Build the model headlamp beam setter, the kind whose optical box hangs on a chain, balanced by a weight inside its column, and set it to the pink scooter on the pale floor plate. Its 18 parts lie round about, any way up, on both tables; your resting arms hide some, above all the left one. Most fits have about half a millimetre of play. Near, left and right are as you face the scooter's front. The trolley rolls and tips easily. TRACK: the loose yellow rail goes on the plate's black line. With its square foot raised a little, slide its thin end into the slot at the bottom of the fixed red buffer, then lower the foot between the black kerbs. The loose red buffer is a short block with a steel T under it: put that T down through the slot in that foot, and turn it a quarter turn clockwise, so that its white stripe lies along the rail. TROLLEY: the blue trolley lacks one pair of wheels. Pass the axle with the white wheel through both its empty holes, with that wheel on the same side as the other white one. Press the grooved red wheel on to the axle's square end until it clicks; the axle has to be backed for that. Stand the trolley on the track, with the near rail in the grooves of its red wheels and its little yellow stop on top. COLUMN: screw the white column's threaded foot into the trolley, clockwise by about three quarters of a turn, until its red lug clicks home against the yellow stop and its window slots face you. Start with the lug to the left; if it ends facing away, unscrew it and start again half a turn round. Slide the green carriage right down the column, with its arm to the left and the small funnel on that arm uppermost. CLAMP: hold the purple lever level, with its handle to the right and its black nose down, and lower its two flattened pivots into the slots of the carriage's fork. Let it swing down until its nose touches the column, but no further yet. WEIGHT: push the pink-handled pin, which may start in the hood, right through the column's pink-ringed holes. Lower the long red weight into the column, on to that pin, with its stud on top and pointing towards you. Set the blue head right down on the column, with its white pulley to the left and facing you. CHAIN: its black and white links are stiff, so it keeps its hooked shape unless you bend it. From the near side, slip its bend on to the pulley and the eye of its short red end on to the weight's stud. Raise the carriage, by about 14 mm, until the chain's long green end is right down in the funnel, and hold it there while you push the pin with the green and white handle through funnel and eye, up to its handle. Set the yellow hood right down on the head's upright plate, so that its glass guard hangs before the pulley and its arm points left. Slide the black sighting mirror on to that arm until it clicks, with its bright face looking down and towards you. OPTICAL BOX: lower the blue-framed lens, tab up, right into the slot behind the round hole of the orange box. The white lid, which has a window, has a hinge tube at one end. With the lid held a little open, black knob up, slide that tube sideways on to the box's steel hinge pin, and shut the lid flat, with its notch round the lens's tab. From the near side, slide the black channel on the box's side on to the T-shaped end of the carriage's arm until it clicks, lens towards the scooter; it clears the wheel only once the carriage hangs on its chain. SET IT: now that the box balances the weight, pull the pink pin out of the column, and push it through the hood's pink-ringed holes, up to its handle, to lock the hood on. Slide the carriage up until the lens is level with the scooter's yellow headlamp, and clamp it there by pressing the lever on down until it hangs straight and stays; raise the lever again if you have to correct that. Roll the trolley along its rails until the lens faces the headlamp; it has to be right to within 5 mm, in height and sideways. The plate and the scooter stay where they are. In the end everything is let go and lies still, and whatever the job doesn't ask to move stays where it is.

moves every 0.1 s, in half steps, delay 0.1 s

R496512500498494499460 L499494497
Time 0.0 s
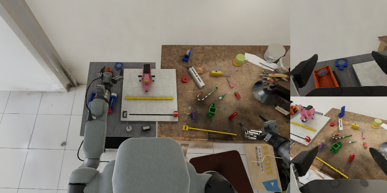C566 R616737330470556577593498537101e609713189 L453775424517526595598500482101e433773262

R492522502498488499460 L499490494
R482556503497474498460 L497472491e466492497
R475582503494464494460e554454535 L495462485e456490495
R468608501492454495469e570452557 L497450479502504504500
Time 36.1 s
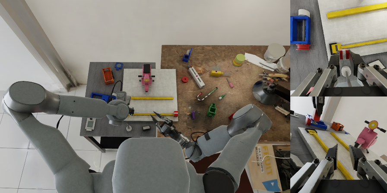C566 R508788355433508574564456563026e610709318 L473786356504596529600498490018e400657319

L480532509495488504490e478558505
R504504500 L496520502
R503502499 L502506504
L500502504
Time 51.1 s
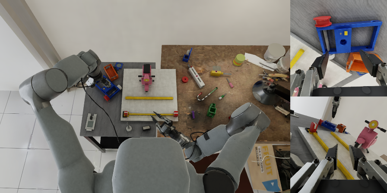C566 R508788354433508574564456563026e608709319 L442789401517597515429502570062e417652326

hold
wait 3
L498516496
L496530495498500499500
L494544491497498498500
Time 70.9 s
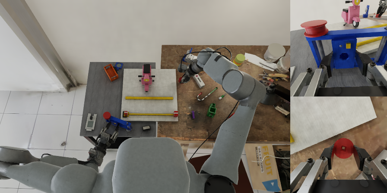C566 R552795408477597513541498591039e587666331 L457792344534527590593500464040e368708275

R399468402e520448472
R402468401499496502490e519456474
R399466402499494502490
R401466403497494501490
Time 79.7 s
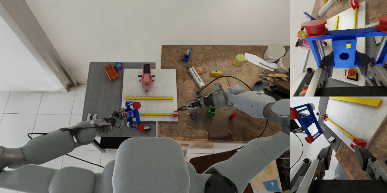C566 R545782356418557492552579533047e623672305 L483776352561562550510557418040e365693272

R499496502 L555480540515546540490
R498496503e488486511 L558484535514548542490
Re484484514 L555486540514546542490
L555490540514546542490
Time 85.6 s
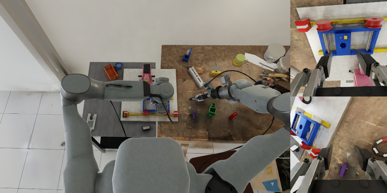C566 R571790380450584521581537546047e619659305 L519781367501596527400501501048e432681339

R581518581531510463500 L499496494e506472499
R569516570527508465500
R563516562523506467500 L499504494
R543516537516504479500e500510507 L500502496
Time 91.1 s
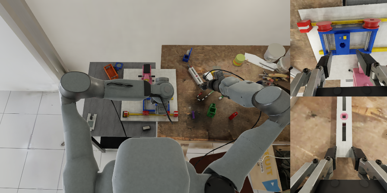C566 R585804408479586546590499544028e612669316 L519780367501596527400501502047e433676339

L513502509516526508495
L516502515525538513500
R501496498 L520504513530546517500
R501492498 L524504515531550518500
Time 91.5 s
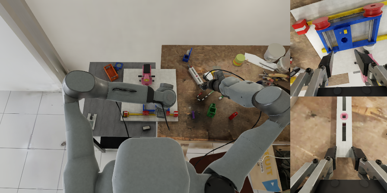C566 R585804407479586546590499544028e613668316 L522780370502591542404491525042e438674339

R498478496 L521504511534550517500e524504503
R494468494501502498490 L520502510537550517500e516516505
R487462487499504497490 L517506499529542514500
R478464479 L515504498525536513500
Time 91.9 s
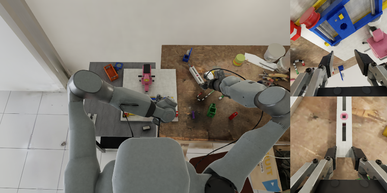C566 R585800406481587546590498543028e613665314 L526780374510579560417473549042e442674340

R471466472498504499490 L512500503524530511500e501522503
R471468467497506498490 L512498503522528510500e488534504
R462468459496506500490 L511504498519526507500
R460468458497508498490e513474473 L512500500522526507500
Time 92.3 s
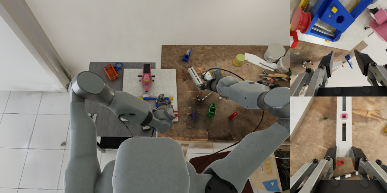C566 R580793400484588545592497538028e615658309 L530779375520567571433456560042e442678340

R459468452497508498490e513478473 L509500501523526508500e490526501
R452466453496506500490 L512498500523526508500e483536501
R453464455497506498490 L508502498522524507500
R454464456497508498490 L510498499523524508500
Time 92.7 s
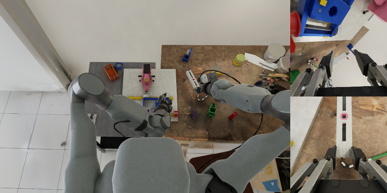C566 R573787391489590543595496532028e616653305 L532778376531555577447443563042e441682341

R453466455497506498490 L507496500525524509500e484530499
R454466456497506498490 L510494499525524509500e475540498
R455466455497506498490e501482484 L506500499523522508500
R455464455497506498490e500484486 L511494498526522507500
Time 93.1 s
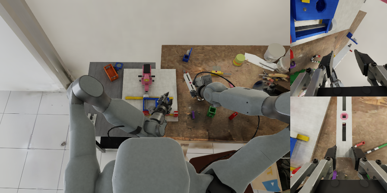C566 R566781382494591541597495526028e616649302 L535776376543543580461429559042e438687340

R454464454497506498490 L508492498528522508500e483528496
R455466455497506498490 L509488501528522508500e473536494
R454466456498506496490 L502492501527516510500
R456466458498506496490 L506488499530516509500
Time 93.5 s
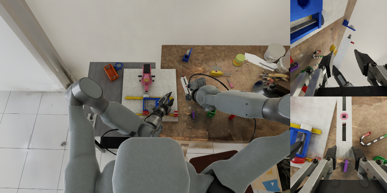C566 R560776373498592538598494520028e615645300 L537774376552531580473418550042e436690340

R454464456497506498490 L509484494531518511500e491526496
R457464456497506498490 L506482494533516512500e480534494
R459466460498506496490e496492500 L502482494531510511500
R463470462499506497490e499500502 L505480492531510511500
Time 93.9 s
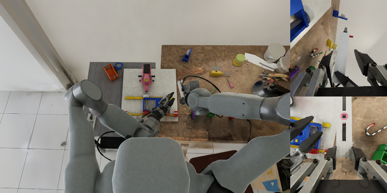C566 R552769364502594535599492514028e611640300 L539770374560517578484407532042e435694340

R468478472500504500490 L506484490522508510500e484524495
R478484479498502499490 L503488495516506508500e472530492
R488488492e503506502 L497492501508500503500
R494494498e509510501 L502496501
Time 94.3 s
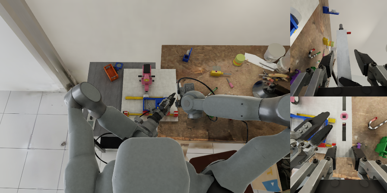C566 R547766359504594534599491511028e611640300 L540767372563509577491402518042e433698339

L501498503
L501498503
L501496503
L501496503
L502496504
L502498504
L501498503
L501498503
L501496503
L501496503
L501496503
L501496503
L501496503
hold
L505500515
L508502529501502498500
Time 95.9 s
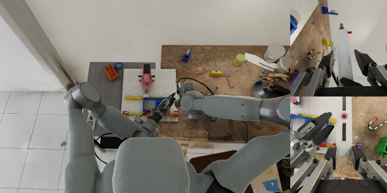C566 R547765359504594534599491511028e612641300 L540767372563509577491402518042e433698339

L513502539e492508497
L510504540e491514496
L507504538
L505504522499500497500
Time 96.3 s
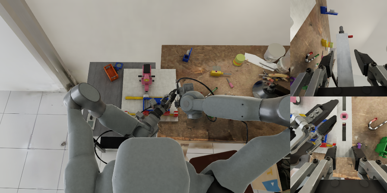C566 R547765359504594534599491511028e612641300 L542767379564508576491402518042e432699339

L509502515
L511502512
L511502512e497514498
L511502512e495516497
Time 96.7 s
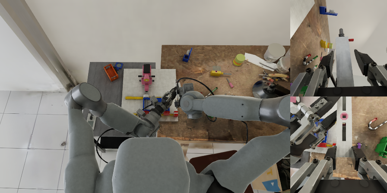C566 R547765359504594534599491511028e612641300 L544767382565507576490402518042e433699339

L507504514
L507502514
L508502510
L505502503
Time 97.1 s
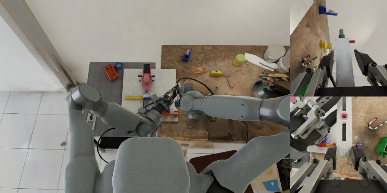C566 R547765359504594534599491511028e612641300 L545767385564507576490402518042e433701338

hold
hold
hold
L503502499500500500460
L502502501500500500460
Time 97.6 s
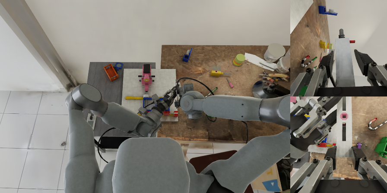C566 R547765359504594534599491511028e612641300 L546768385564507576490402518037e433701339

L502502501500500500469
L502500501500500500473
L500500500500500500473
L500500500500500500473
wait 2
R500500500500500500514
R500500500500500500509
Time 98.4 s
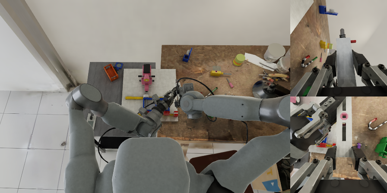C566 R547765359504594534599491511028e612641300 L546768385564507576490402518028e433701339

R500500500500500500507
Re510512499
R499496497e515516498
R499492494
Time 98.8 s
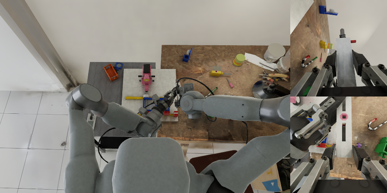C566 R547765359505594534599491511036e612642300 L546768385564507576490402518028e433701339

R498480489
R501468484501500503500
R503480469501502513500e562536447 Le492510497
R507498452500504522500e587568427 Le491512496
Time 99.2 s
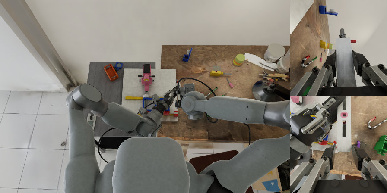C566 R547761357502594535599493511036e618645295 L546768385564507576490402518028e433701338

R510538435498506539500 L497500501497498498490
R514564433498508551500 L496500500496496495490
R525588447496512559500 L489500495485490486490
R523592472495512563500 L481502488475486479490
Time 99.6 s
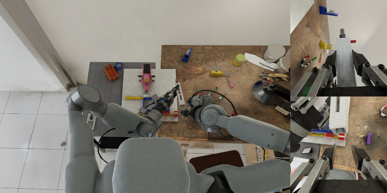C566 R549771345472589536596527508036e638671269 L545768385562508578485404522028e430705337

R528592511494514561500 L478498483466482468490
R533588538495514556500 L474498481462478464490
R540574549496512540500 L472498480460474462490
R541568540494508525500 L472498480458472461490
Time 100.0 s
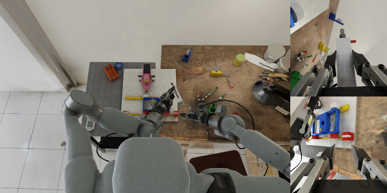C566 R551783350442572538578562501036e642687255 L540769383553515584463415539028e425711334

R526544522496504509500e489466573 L475496479459472460490
R517528506e496500521 L474494481463470462490
R503506502 L472496480462468464490
L472496480462466464490
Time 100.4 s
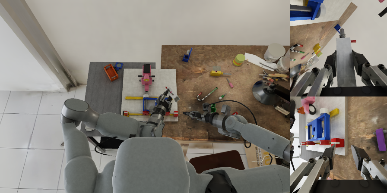C566 R555790354438568538573568498036e641678268 L533770380539528588434442548028e420722328

L475494484467466467490e498570458
L479494484471468472490e504570460
L481500485475472477490
L487494487478476479490
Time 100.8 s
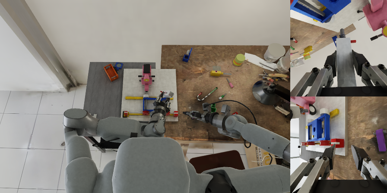C566 R555790354438568538573568498036e641679268 L527770377525542587414468540028e420734321

L489496491481482485490
L493494493486486489490e513532480
L493494496489488491490e520580439
L494500491491488492490
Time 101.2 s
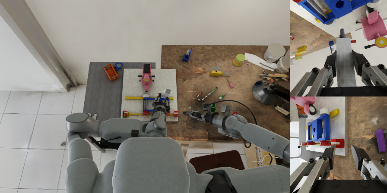C566 R555790354438568538573568498036e641679268 L525770376519550585407480532028e423742316

L492504490489486491490
L491510487485486490490
L489508491488486490490
L488508492488486490490e558550421
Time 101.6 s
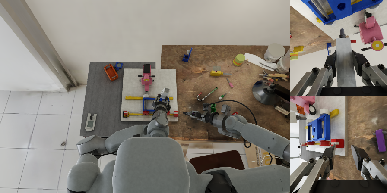C566 R555790354438568538573568498036e641679268 L524769375514554583404486525028e433763295

L487506494489486488490
L492506495492490490490
L495502497
L501496498
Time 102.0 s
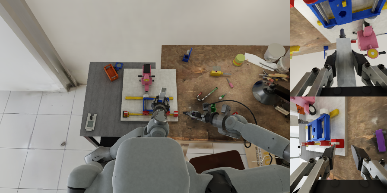C566 R555790354438568538573568498036e641679268 L522771374511559580402494519028e441769283

L503494499
L501494498
L500496500
L500496500
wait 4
L500496500500504496490
L500498500501508491490
L496498500500514486490e414472530
L497498498499522480490e385456538
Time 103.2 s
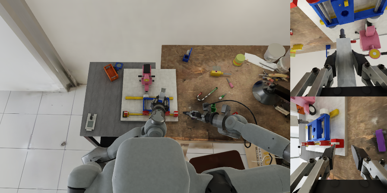C566 R555790354438568538573568498036e641679268 L523771373518558579403499523028e436768284

L489490502492524483490
L488492497484524485490
L486488503485510493490e451460540
L484492506489498502490e477462554
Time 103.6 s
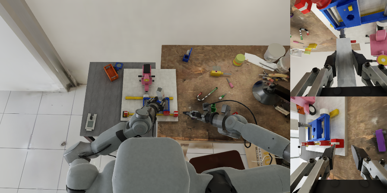C566 R555790354438568538573568498036e641679268 L521771372537563568408514537028e419761290

L497492505494496506490
L498498503494494506490
L501502498494492506490e504476543
L499500502497490505490e498466551
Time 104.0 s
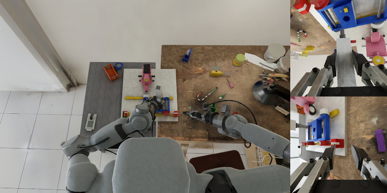C566 R555790354438568538573568498036e641679268 L520770372533567566407513534028e419757296

L495500504500490507490
L497502501497490508490
L502502497497490505490e485416586
L501498503498488506490e467352626
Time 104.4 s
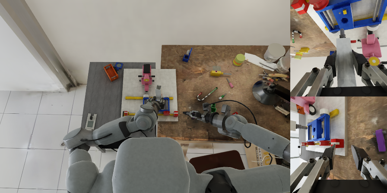C566 R555790354438568538573568498036e641679268 L520771371526570567404511526028e420750306

L490496512504490512490
L491494513505490510490
L493500507503490509490
L496498507505490508490e530376564
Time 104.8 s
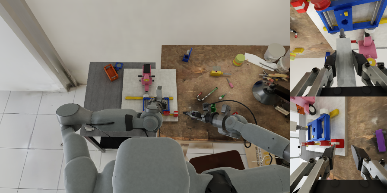C566 R555790354438568538573568498036e641679268 L520771371517571568402507517028e417723326

L495498508503490507490e535392549
L495498508503490507490
L496500509504490505490
L497504505504490505490e545426526
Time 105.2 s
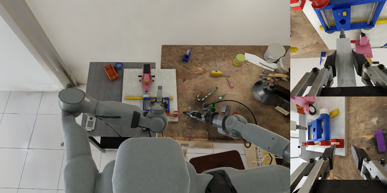C566 R555790354438568538573568498036e641679268 L519771371510571570401504510028e424704335

L497508505504488505490e549426524
L496508509504490505490
L496510507502492504490
L497510505e526460507
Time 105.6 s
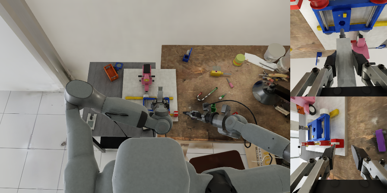C566 R555790354438568538573568498036e641679268 L518773371502570571400501502028e432693339

L500506504e522456507
L497500508
L497500505
hold
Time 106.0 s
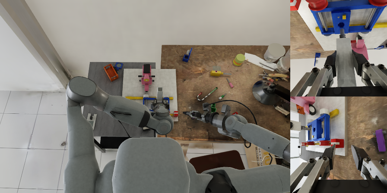C566 R555790354438568538573568498036e641679268 L518774371502570571400500502028e435689340

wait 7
L502504501
L502508501
L503512499
L502516497e519486503
L502514497e519480503
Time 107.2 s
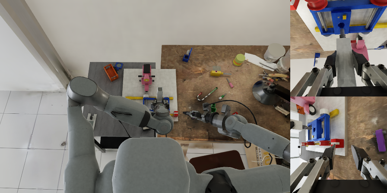C566 R555790354438568538573568498036e641679268 L519775372501570571400501501028e436689340

L499508502
L499512502
L500512500
L501514498
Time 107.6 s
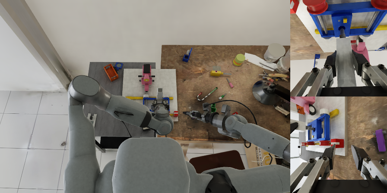C566 R555790354438568538573568498036e641679268 L519777372501570572400501501028e438687340

L501514498
L501512498
L501514498e511502502
L501516498e511504502
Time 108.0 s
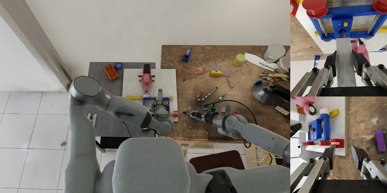C566 R555790354438568538573568498036e641679268 L519780372502570571400501501028e438688340

L500500500
L500500500
hold
hold
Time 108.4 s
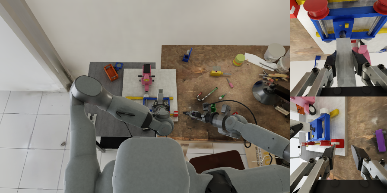C566 R555790354438568538573568498036e641679268 L520780371502570572400501502028e439687341

L500504500
L500506500
L500512500
L498518499
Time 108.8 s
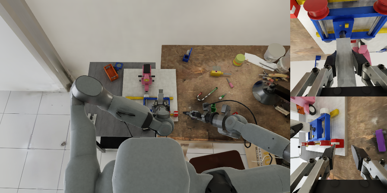C566 R555790354438568538573568498036e641679268 L520780371502570572400501502028e439688341

L500500500
L500500500500500500490
hold
hold
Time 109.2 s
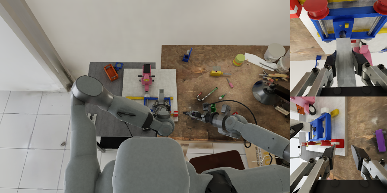C566 R555790354438568538573568498036e641679268 L521780371502570572400501502028e440688341

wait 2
L499502497
L499504497
L499504497
L499510497
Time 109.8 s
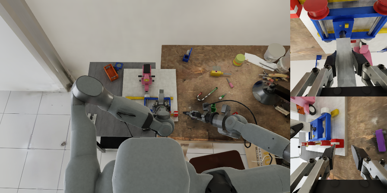C566 R555790354438568538573568498036e641679268 L521780371502569572400502502028e440688341

L498516496
L498516496
L500500500500500500490
L500500500
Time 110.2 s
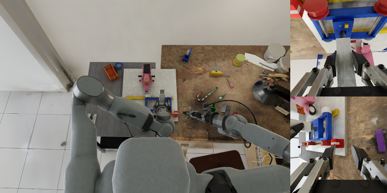C566 R555790354438568538573568498036e641679268 L522780371504569573400502503028e440688341

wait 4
L498502499
L498504499
L498506496
L498512496
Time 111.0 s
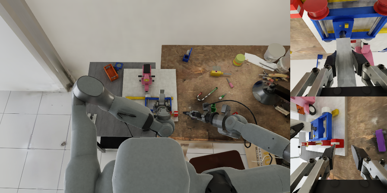C566 R555790354438568538573568498036e641679268 L522780371503569573400502502028e441688341

L497518498e494524498
L497522498e492530497
L500500500500500500490
L500500500
